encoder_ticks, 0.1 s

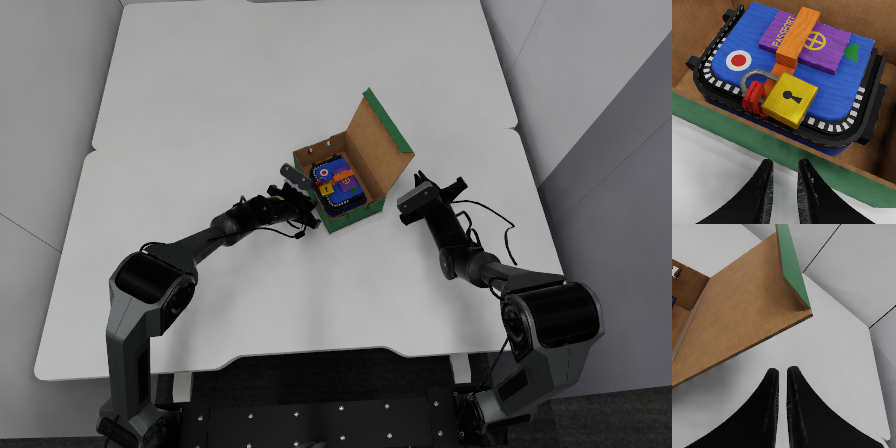R joints 10 100 -38 1 -44 -37, 449 -234 183, 96 15 -25, 27 -79 55, 3. L joints -29 125 -82 -45 12 56, 466 8 65, 50 -47 -73, -69 -72 -1, 13. Camera -21 -36 939, 44 -2 -90, -5 -100 -1
2158,3185,1617,2059,1543,1630,3,1722,3471,1111,1541,2183,2684,13

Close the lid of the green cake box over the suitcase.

2113,3184,1596,1957,1585,1826,1,1720,3469,1112,1540,2187,2683,12
